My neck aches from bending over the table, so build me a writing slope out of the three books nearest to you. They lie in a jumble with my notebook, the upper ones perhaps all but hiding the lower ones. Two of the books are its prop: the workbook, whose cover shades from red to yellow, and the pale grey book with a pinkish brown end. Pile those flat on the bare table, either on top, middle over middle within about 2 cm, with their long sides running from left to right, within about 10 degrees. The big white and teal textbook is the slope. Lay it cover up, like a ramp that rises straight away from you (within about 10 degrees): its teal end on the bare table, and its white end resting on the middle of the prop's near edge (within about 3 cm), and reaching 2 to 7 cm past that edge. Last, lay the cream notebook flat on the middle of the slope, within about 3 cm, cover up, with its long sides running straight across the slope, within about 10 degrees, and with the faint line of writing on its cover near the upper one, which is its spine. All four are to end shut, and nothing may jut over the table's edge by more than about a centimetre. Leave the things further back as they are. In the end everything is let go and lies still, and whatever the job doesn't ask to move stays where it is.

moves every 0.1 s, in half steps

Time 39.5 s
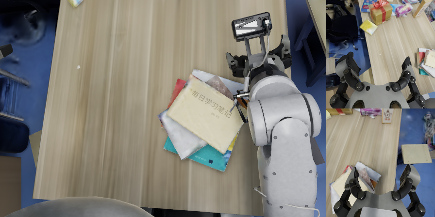C571 R517659323491558581599497512121e524655202 L368622328524557579596499472121e343633219

R508498500496498500500 L504492494494502500500
R514494501490496501500 L507486488490504501500
R540484504476490501495 L519460471476510499500e438430531
R556476507466484502495 L528444455462514500500e404378539
R571464512468488502493 L524436457464514506494
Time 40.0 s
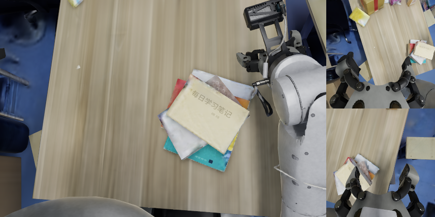C571 R523658322481573565597505522116e533651214 L373615321531572562593490465120e331618224

R565466513468488502500e686402567 L526444459464514504494
R566476507468488498495e687376547 L526454461466514502494e447346513
R576484500470490494500 L520458465470510504500e466364510
R556484499476494497500 L517468473476508503500
R542486500480496499500e563414525 L515472479482506501500
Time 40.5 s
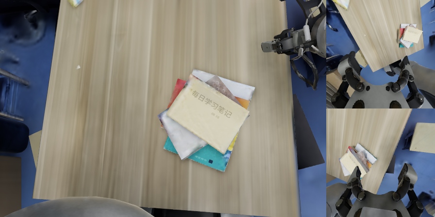C571 R534653322472587542594516530111e564629226 L380605311536586536589479459113e321586229

R534490498482496499500e549424520 L519476481484506499500
R536490500484498499500 L517478481486506501500
R528490499484496501494 L519480483486506501495
R522490499484496503494e525440519 L521480483486506499495
R528490497482498503493 L527480483484506499495
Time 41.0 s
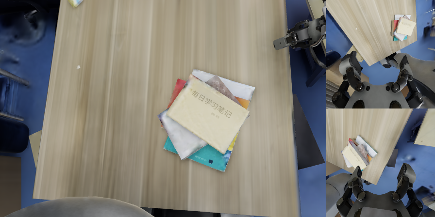C571 R539652321468591526592523531105e572613231 L387601306540590520586471458109e322573232

R532490494480498503500 L531482480482508499500
R529490488476500505494 L543486476480508499495
R531490486474500505500 L551488473478510497500
R529492480472504507492 L569502472478512495493
R523494475470508510493 L581514474478510493495
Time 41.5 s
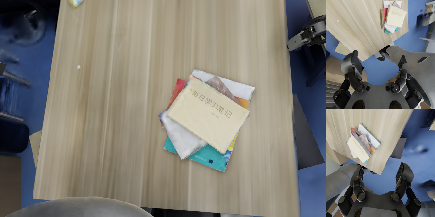C571 R543651316460591503589538524095e575596236 L401599299544590498581459457101e327561240

R508500466475514511489 L599538477482510491492
R498506458477520513492 L609554484485508489495
R477518449481524515491 L608572489491506488493
R467524448487526513494 L604582497499504488495e529508549
R457530444493526512492 L600592501503502488493e528516547
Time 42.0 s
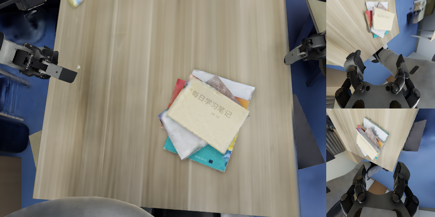C571 R538654305448585499585552498081e578591230 L428614298554584492574448456090e334562252

R453532442495528510494 L592598505505500490495
R447534441496530508492 L588602508509498490494
R445534443498532508495 L587602510511496489500
R441536439500532508494 L583606512513496489495
R441536439502532506500 L581608516515496489500e538574546
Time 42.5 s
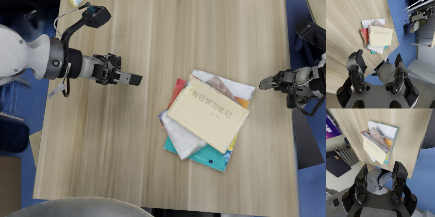C571 R523662293443581516577559474071e582590213 L451639304563578506570447452082e343572265

R437538439504532506494 L579610516517494489500e542584542
R435538439504532506500 L581608518517492487500
R437536439504530504495 L573604516517492489495
R439534445504528504500 L565602517516492491495
R450526455502522504500 L549580512512494493500
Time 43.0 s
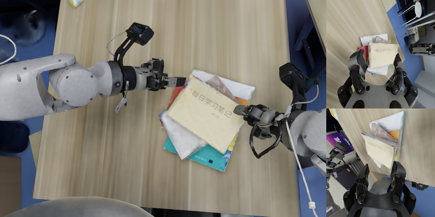C571 R508670282448577538564564458064e583587203 L469664311569568524568449448077e355590273

R460520464500516502500 L534560506510496495500e530558504
R477512479500508502500 L520534505506498498500e516540499
R485506485 L510518499
R496502494 L504504502
hold
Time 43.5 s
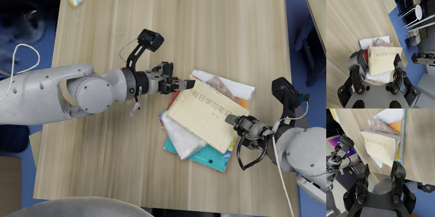C571 R503672278450576541561565455064e583587203 L473671312570566528568450447077e359598274

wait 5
R498512502 L502512500
R496522502500502498500 L502524498
R494542504 L502544494498498500500
R490556505 L504560492
R490558505 L505562490
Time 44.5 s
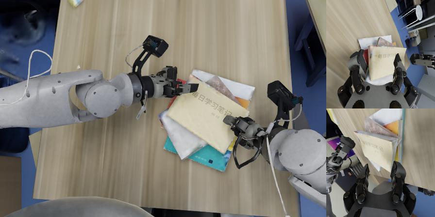C571 R502681279451576542561565454064e582591208 L474679311570565528568450447077e362602273

R490554503 L505556490
R492540504 L506540492e510530492
R492530504 L505528490e506526492
R492514506 L508512492
R492504506 L508502494
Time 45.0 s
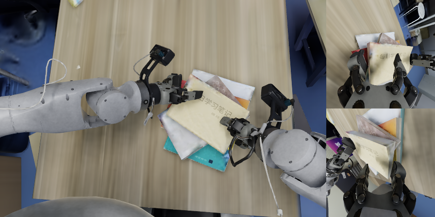C571 R500688280450577541561564454064e582595214 L476687309570566528569450448077e365608272

R490496508 L510496493
R487490515 L513494489
R487486515 L515492487
R485480515 L517488483
R487470515 L517476483
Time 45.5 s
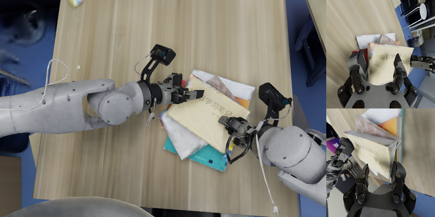C571 R499688281452578540562562452065e581596215 L477686310568567530571451448077e365607273

R487458515 L515466483498504496500
R487444513504498504500 L515452483498506494500
R487434513504498504500 L515444481498506496500
R489440515506498504500 L515450483
R489452513506498504500 L515460481498504496500
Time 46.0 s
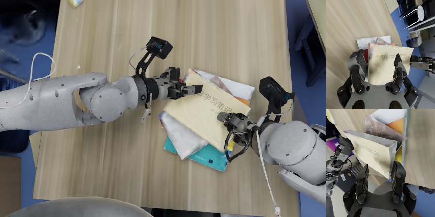C571 R499678281452579539562562452065e582593212 L477676310568566531570451448078e363603273

R489470511504498504500 L515478479496504496500
R489480511504498504500 L515488479496506496500
R489484511504498504500 L515494477496506496500
R489484513506498504500 L515494479498504496500
R489484513506498504500 L515494479498504496500
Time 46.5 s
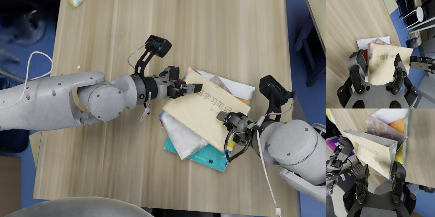C571 R499677281452578539562562453065e582592211 L477675310569566531570451448078e362603273

R489484511 L515494477496506498500
R489484511 L515496477496506498500
R489484511 L515494477496506496500e500510498
R489484511 L515494479498504496500e500510496
R489484511 L515496479496504496500
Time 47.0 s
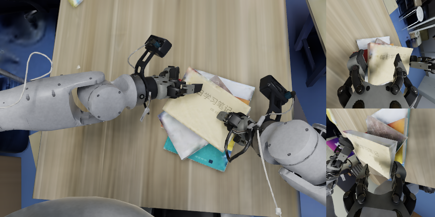C571 R499677281452578539562562453065e582592211 L477675310569566531570451448078e362603273

R489484511 L515496477496506498500
R489484511 L515496477496506498500
R489484511 L515494479498504496500
R489484511 L515496479498504496500
R489484511 L515496477496506496500
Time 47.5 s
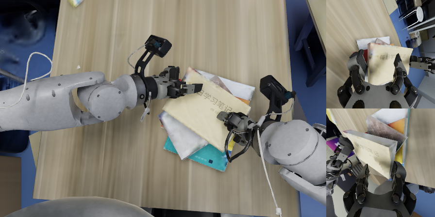C571 R499677281452578539562562453065e582592211 L477675310569566531570451448078e362603273

R489484511 L513496477496506498500
R487484511 L513496477496506498500
R487484511 L515496479498504498500
R489486511 L515496479
R489486511 L515496479498506496500
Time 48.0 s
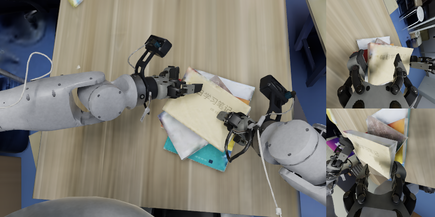C571 R499677281452578539562562453065e582592211 L477675310568566531570451448078e362603273

R489486511 L515496477496506496500
R489486511 L513496477496506496500
R488486509 L513496477496504496500
R489486511 L515496477496504498500
R489486511 L515496477496504498500
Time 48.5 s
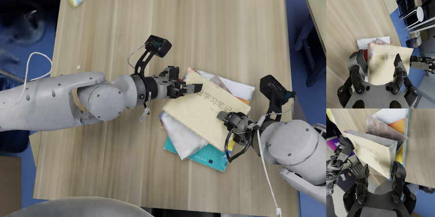C571 R499677281452578539562562453065e582592211 L477675310568566531570451449078e362603273

R488486509 L515496477496506496500
R484486509 L511494477496506496500
R480486509 L507496478498504496500
R458486510502494504500 L483496473498500498500
R436488507502490504500 L460498468496496498500
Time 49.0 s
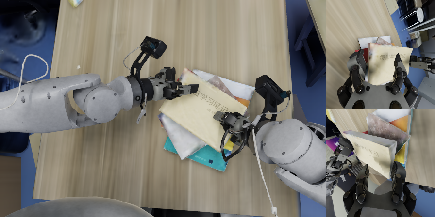C571 R495677281452579538563562453065e581594214 L473674310568566532571451450078e358603270

R410486507504484504500 L432500463496492498500
R394488501504480506500 L414502456496490498500
R382488494504478508500 L401504451496486498500e412500430
R379488492502478506500 L401504447496486496500e414500420
R381488486502478506500 L403502441494486496500
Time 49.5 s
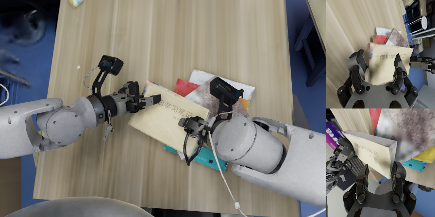C571 R473678279446579530570562464065e575606230 L446676304562566542579452461078e338601255

R381488484504478508500 L403500439494486496500
R383490476502478506500 L406502431496486496500
R384488472502478506500 L410502428496484496500
R386488466502478508500 L412504422494484496500
R388490464502478508500 L416504420494486496500
